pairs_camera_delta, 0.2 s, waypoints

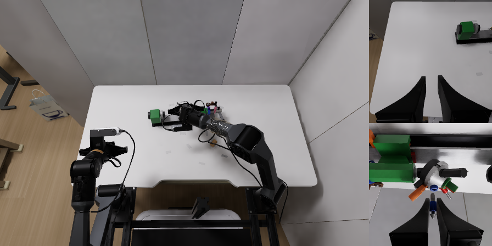R 5 -72 1021, -2 -19 98, -100 9 0, 10. L -288 82 803, -4 -22 97, 100 -5 3, 17. Camera 1012, 0 -46 -89

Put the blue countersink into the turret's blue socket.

R: position x=-3 y=-2 z=+0 rotation rx=+0.8 ry=-0.4 rz=-0.2 grip=-10 | L: position x=+0 y=+0 z=+0 rotation rx=-0.1 ry=+0.0 rz=+0.1 grip=+1
